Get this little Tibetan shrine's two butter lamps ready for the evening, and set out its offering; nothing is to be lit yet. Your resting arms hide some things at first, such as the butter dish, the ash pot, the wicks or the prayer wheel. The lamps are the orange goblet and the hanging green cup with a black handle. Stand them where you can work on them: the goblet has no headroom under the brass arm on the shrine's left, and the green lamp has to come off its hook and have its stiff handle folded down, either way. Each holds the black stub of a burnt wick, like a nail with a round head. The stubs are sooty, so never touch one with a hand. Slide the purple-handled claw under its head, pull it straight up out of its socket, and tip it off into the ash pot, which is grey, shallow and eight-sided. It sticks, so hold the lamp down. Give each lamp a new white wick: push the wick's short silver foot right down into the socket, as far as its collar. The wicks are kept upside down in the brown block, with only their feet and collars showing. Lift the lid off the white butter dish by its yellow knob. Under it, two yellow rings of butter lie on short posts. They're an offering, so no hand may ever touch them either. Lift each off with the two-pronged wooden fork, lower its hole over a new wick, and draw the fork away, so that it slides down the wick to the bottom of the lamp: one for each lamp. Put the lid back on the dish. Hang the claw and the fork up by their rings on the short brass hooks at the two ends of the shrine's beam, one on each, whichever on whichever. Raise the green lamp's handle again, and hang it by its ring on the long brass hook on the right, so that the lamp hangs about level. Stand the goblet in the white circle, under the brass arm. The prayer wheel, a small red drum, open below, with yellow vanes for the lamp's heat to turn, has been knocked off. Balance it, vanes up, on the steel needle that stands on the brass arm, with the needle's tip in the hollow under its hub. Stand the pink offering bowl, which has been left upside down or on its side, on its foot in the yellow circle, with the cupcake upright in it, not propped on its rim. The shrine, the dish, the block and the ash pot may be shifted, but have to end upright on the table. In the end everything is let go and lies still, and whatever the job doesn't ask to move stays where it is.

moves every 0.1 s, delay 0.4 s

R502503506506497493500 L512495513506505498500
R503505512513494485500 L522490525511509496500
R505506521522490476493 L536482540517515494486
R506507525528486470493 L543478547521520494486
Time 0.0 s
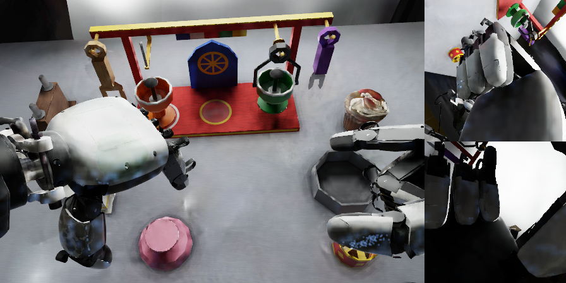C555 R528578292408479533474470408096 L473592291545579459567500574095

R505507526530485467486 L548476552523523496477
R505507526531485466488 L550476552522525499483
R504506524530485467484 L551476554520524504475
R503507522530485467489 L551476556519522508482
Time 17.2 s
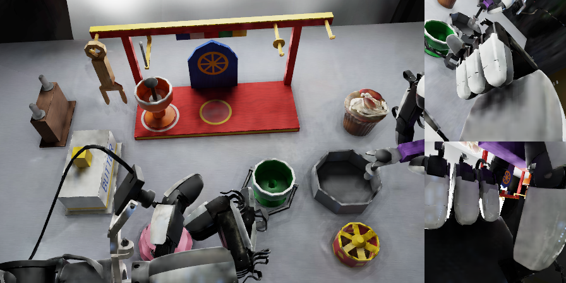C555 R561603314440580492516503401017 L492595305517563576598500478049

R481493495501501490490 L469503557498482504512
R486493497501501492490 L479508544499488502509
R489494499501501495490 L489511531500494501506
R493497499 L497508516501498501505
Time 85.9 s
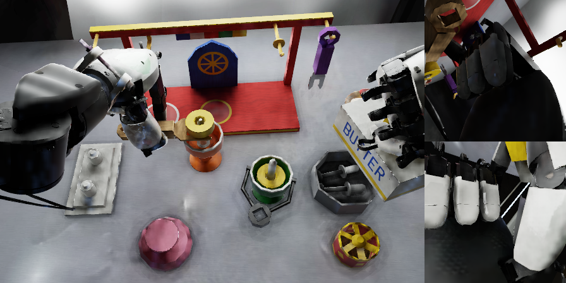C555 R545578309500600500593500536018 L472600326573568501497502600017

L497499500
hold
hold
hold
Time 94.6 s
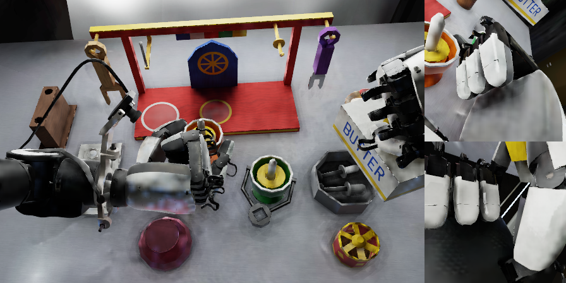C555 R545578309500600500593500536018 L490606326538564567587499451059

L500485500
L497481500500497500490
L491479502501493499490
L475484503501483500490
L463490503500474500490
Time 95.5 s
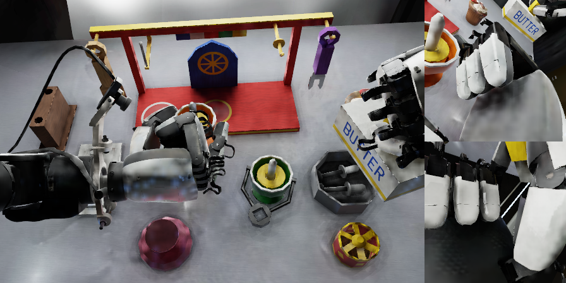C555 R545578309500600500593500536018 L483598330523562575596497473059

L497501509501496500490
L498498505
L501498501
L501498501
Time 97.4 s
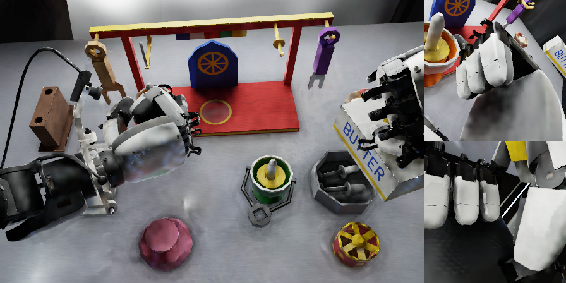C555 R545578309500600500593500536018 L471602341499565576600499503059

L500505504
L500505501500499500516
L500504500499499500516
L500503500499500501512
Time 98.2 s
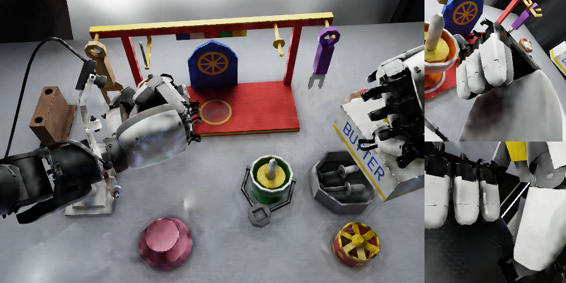C555 R545578309500600500593500536018 L471602347499564577600499503063

hold
hold
hold
hold
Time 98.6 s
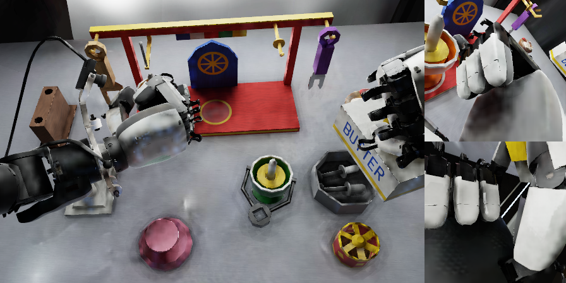C555 R545578309500600500593500536018 L471603347498564576600498503064

L501493491
L501485482
L502481475
L499481475
R493498503 L499486474497501500500
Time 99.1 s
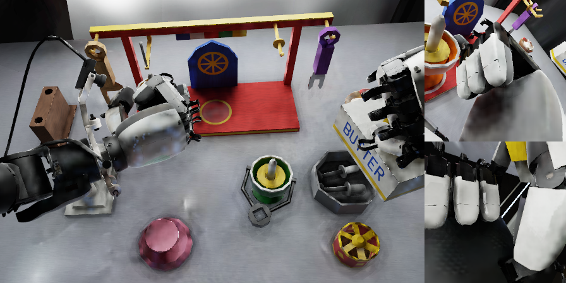C555 R545578309500600500593500536018 L471602347498564577600499503065

R486496505 L500490472496502500500
R465497507501502500490 L502492456493504500500
R444500509501504501490 L503493442491506501500
R429503507501503501490 L504496432489507501496
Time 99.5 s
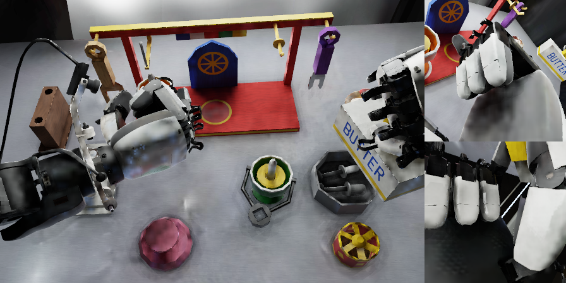C555 R545578309500600499594500535018 L472596337499565576600498502065

R425505505501503501490 L503500430488507501500
R424506504501504501490 L504507430488508501495
R424507503501504501490 L505512431489508501500
R424509502501504500490 L505518443490506501500
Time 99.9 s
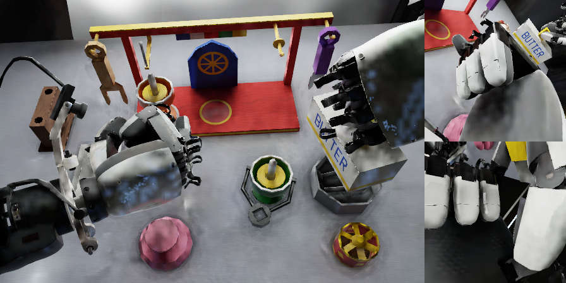C555 R533578312501600499596500529018 L473594321503571570600499497065

R423510501501504500490 L506522453491504500500
R423511500501504501490 L505521473494503500500
R423512500502504501490 L506520487496502499500
R424514499501504500490 L504514497
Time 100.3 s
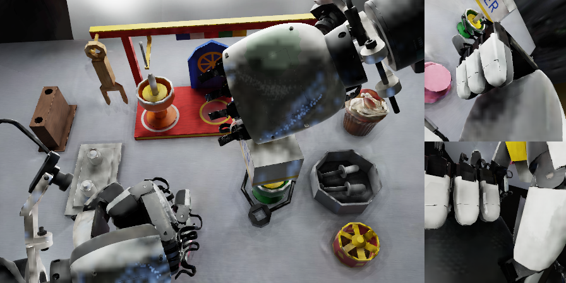C555 R504581315500600499598500519018 L475598293508581558599500486064

R423514499501504500490 L501509502
R425514498502503501490 L501504502
R427514497502503501490
R442513495
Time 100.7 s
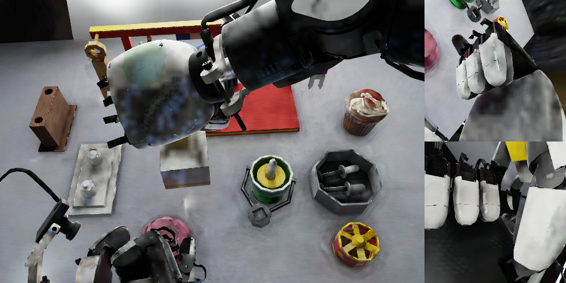C555 R482585317500600499599500511018 L476604287510584554599499483064

R455510496501501500490
R471512496
R482514499
R492519500
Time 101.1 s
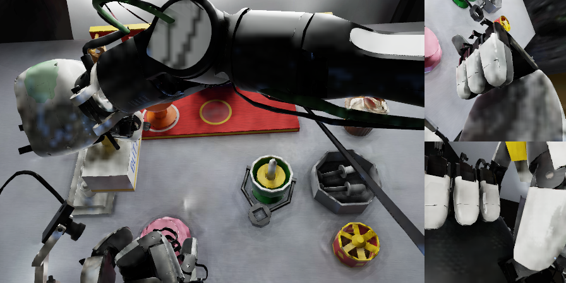C555 R457591318500600499600500504018 L476606287510584554599499483064

R497522500
R499515500
R500507500
R498499500
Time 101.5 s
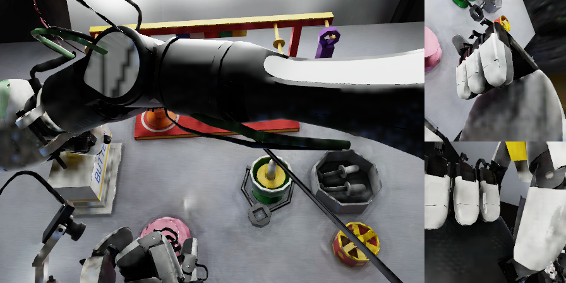C555 R447595317500600501600500504018 L476606287510584554599499483064

R498497501
R498498501
R498498501
R499498501
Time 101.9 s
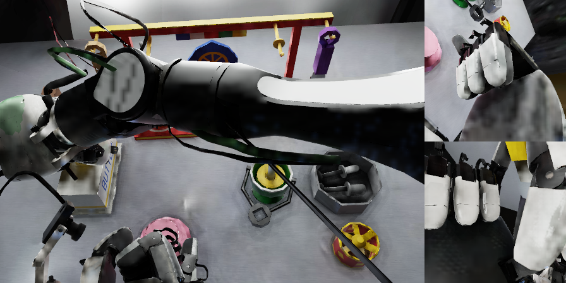C555 R447601317501600500600499504018 L476606287510584554599499483063

hold
hold
hold
hold
R500504501 L500506503
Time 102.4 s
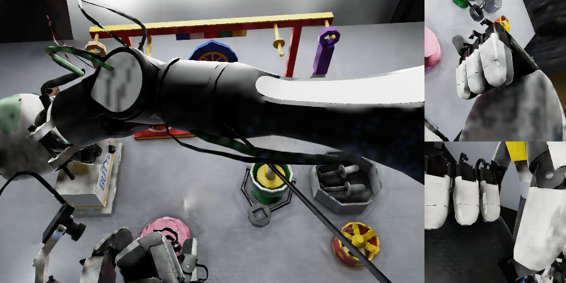C555 R447600317500600500600500504018 L476606287510584554599499483063

R500507501 L501511507
R500509500 L501514508
R500510498 L502513508
R500509497 L502510506
R501507496498500500490 L502507505
R501505497 L501504503500500500460
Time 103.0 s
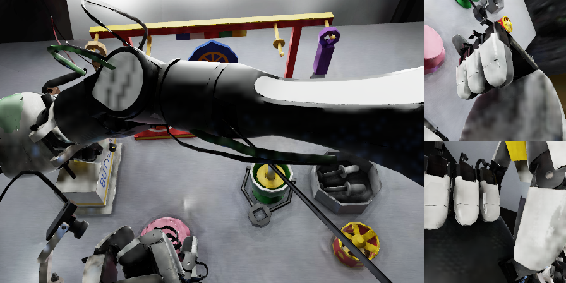C555 R447601318500600501600500503018 L476608289510584553599499484063

R501504497 L501502501500500501460
R501504497 L501501500500500501468
R501503498 L501501500500500500480
R501503498 L500501500500500500480
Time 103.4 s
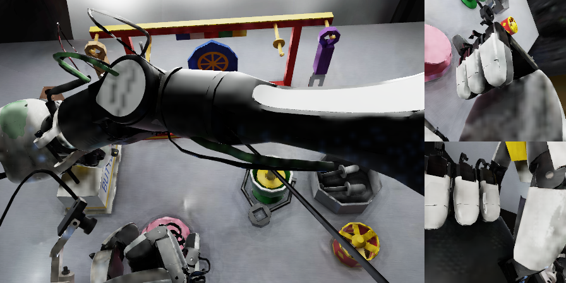C555 R447603318500600500600500503018 L476612291510584553599498484052

R501502498 L500501499500500500480
R501502498
R501502499
hold
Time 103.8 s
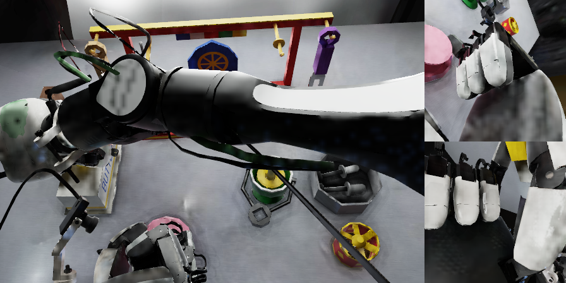C555 R447603318500600500600500503018 L477612291510584554599499484040

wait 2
R500501499500500499526
R500500500500500500526
R500499500500499500522
R500497500500500500513
R499488501501500500509
R499480502501500501507
R497475501500500502505
R498472504499501502505
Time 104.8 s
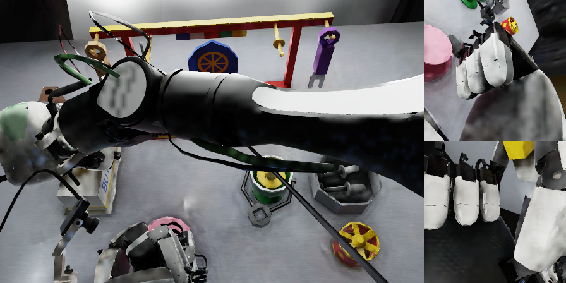C555 R447604317500600499600500503030 L477612291510584554599499484040

R503469503490503506505
R507467501482505510500
R521466501470510516500
R533466502462513521500
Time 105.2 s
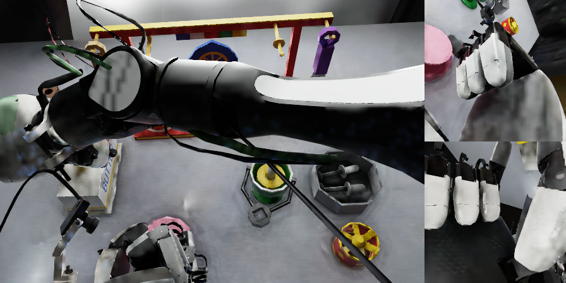C555 R446599315499600496600501503033 L477612291510584554599499484040

R542471506459515524500
R546478508459516525500
R547485506460517526496
R546488503460517527500
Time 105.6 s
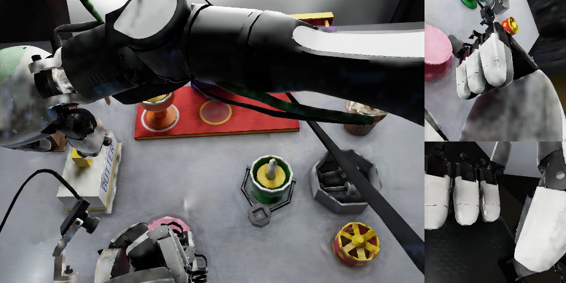C555 R449585311477588458597521490033 L477612291510584554599499484040

R545490501461517527500 L500491500
R543491499462518527500 L500483500
R541492497463520527500 L501478501498499496490
R539493494463521527500 L502475504497497493490
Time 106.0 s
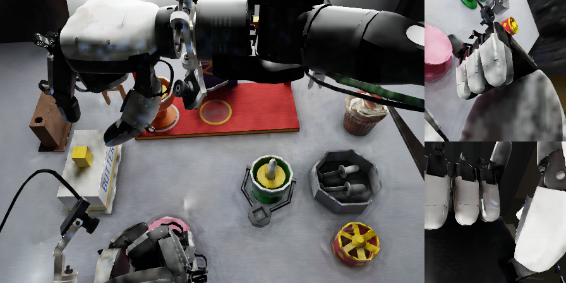C555 R464576312439538431579539452033 L477612291510584554599499484040

R538494492462522525500 L506468510493493484490
R537494491461522524500 L509461514489489476490
R537492490461524522500 L513457520489486470490
R536491491461525520500 L515457521488485468490
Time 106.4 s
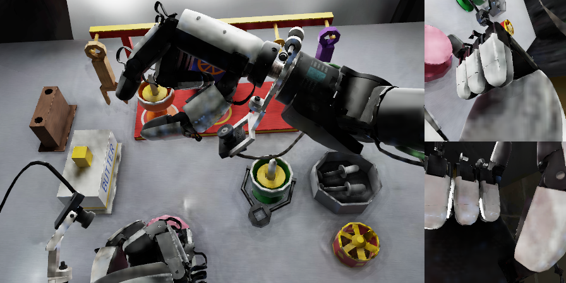C555 R479571312419475447545530416033 L477607291512585551599494486040

R537489490462526517500 L517461521487485467490
R538489490463526514500 L519463521486486467490
R535488491470523510500 L520464522486486467490
R531489493476519507500 L522464522487486467490
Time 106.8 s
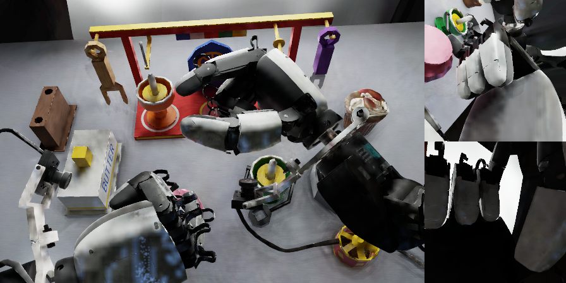C555 R493569311424435502509487401033 L481594298535586538590458511040

R519490497486512504500 L524463522487486467490
R510491499493507502500 L525463522487487467490
R500492501498503501500 L523467518491491474490
R495493501 L520471513494494481490
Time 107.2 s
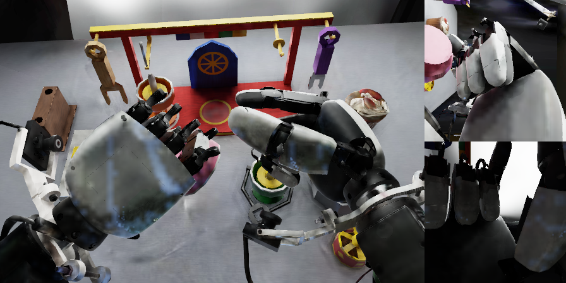C555 R507568308443438554482445418033 L485582309562571532558430542040

R495494501 L513482506497498490490
R497496500 L508491500500500496490
R497497500 L503497498
R498497500 L502498498
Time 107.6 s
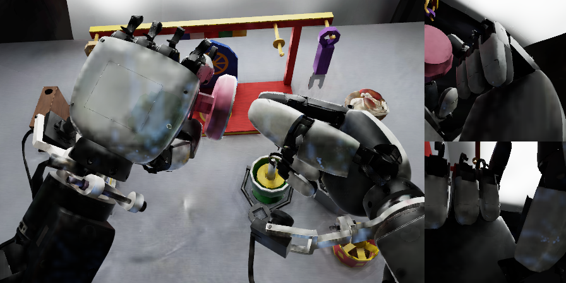C555 R509567308447442561477440423033 L491572316578553534526424559040

R498497500 L501498499
R498497500 L501498499
R498498500
hold
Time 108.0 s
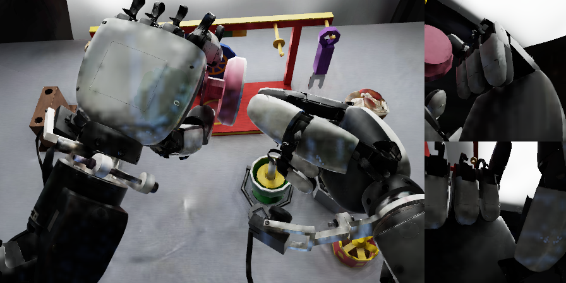C555 R509566308447441561477440423033 L493569317580549534521424561040

hold
hold
hold
R490498501
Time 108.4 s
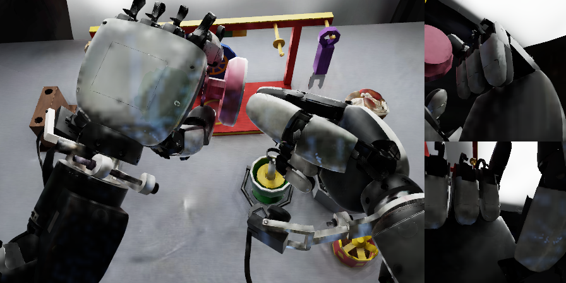C555 R509566308447441561478440423033 L494569317580549534521424561040

R480496501500502500500
R478495501
R480496500
R489498500500500501468
R496500501500500500468
R499501500500500500483
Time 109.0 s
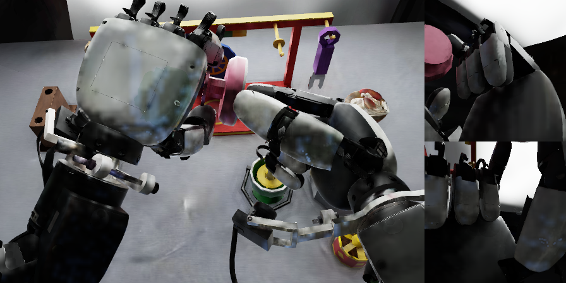C555 R503565308448441562476440423033 L494569317580549534521423561040

hold
hold
hold
L500500500500500500526
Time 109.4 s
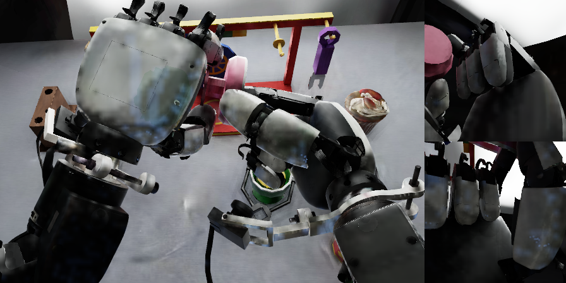C555 R501564309448441562476440423003 L493568317580549534521423561040

L500500499500500500526
L500500499500501500519
L499500500500500500512
L493497498500500501508
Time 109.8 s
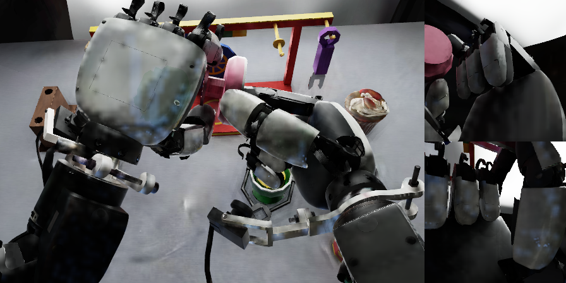C555 R501564309449441562476441423002 L493569317580549534521423561040

L488494495500500501506
L479489492501500501505
L473486490501499501505
L472492490504500506505
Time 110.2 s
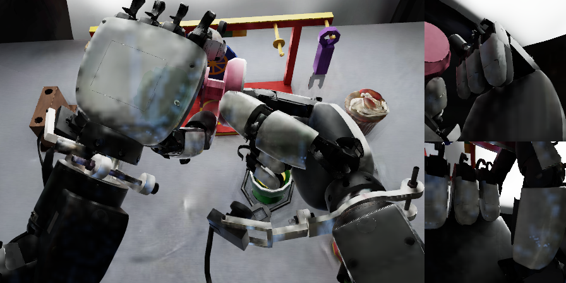C555 R501564309448441562476440423002 L494568317581548533521423561054

L476499490507502510505
L477518485515506519500
L477532480521510528500
R497507507499500492500 L477546481524511533496
